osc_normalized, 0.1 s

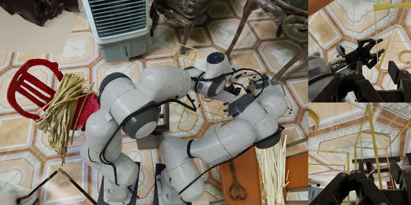R 476 -482 205, 3 67 -74, -99 9 5, 48. L 400 -404 461, 6 -47 -88, 39 82 -41, 47. Camera -155 -40 1311, 49 3 -87, 8 -100 1

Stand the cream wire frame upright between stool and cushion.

[-0.002, 0.000, -0.003, 0.000, 0.000, 0.000, -0.07, 0.000, 0.000, 0.000, 0.000, 0.000, 0.000, -0.08]
